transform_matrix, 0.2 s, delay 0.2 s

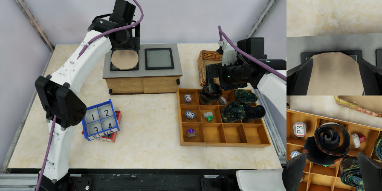R 358 -293 154, 54 10 -84, 18 -98 0, 87. L 546 85 196, 74 0 -68, 0 -100 0, 80. Camera -5 -5 709, 50 2 -87, 0 -100 -2
right matrix: 0.823 0.179 0.539 0.358 0.151 -0.984 0.096 -0.293 0.547 0.002 -0.837 0.154; gripper: 0.087
left matrix: 0.676 -0.002 0.737 0.546 -0.004 -1.000 0.001 0.085 0.737 -0.004 -0.676 0.196; gripper: 0.080

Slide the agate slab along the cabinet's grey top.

right matrix: 0.822 0.177 0.541 0.359 0.152 -0.984 0.092 -0.294 0.549 0.006 -0.836 0.154
left matrix: 0.664 0.031 0.748 0.553 0.011 -0.999 0.031 0.095 0.748 -0.013 -0.663 0.199
